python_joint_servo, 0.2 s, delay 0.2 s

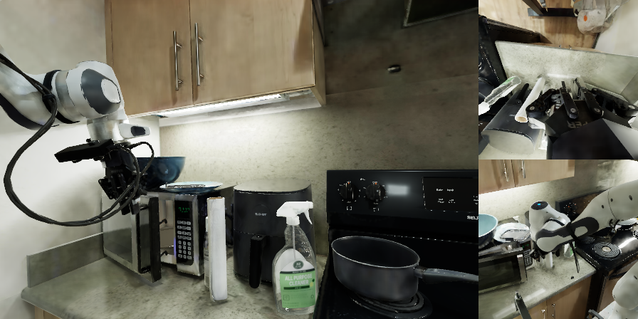R joints 5 -19 20 -141 -3 132 26, 438 183 274, 18 -8 -98, -3 100 -9, 27. Camera 6 -292 391, 93 38 0, 38 -92 -3
arm.servo_j([0.094, -0.323, 0.350, -2.458, -0.059, 2.300, 0.455])
arm.gripper.move(0.027)

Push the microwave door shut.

arm.servo_j([-0.065, -0.255, 0.615, -2.616, -0.403, 2.811, 0.933])
arm.gripper.move(0.000)
